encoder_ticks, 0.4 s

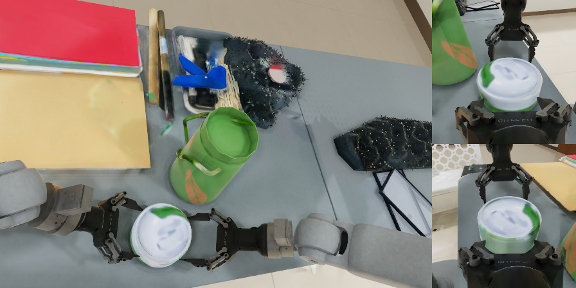R joints -35 18 -56 112 34 4 -16, 277 -92 34, 23 79 -58, 96 -28 0, 90. L joints 5 -36 79 -98 -41 -7 33, 300 3 39, -15 -81 -57, -98 18 0, 97. Camera 145 196 811, 39 -44 -81, -19 -90 40
1646,2256,1410,3324,2437,2092,1870,90,2107,1636,2949,931,1583,1967,2422,97

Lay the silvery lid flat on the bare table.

1645,2261,1408,3317,2435,2094,1870,87,2114,1630,2952,938,1586,1962,2417,87
